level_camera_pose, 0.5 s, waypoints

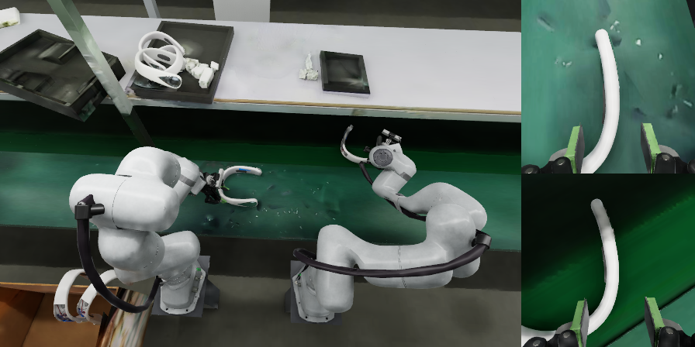R 587 1121 735, 35 76 55, 84 0 -54, 54. L -149 1119 509, 63 78 -7, -12 0 -99, 54. Camera 1211, 1 87 49, 100 -1 0
R647780434535576555584500446054 L463780377563578493488500401054

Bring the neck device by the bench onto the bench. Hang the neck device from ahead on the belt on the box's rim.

R647781434535576555584500446054 L464779377564577492487500401055
